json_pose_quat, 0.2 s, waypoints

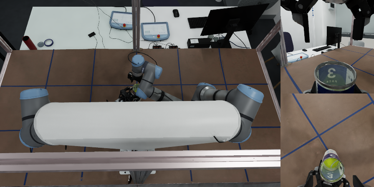R 468 -13 267, 0 -1 -100, -51 -86 1, 87. L 467 -14 172, 68 -70 -23, -72 -70 0, 73. Camera -243 4 1575, 44 -2 -90, -3 -100 1
{"right": {"position": [0.468, -0.013, 0.267], "rotation": [0.003, 0.964, -0.267, 0.001], "gripper": 0.087}, "left": {"position": [0.467, -0.014, 0.172], "rotation": [0.241, 0.722, -0.305, 0.572], "gripper": 0.073}}

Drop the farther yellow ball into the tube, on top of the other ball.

{"right": {"position": [0.468, -0.018, 0.271]}, "left": {"rotation": [0.242, 0.720, -0.304, 0.575], "gripper": 0.087}}
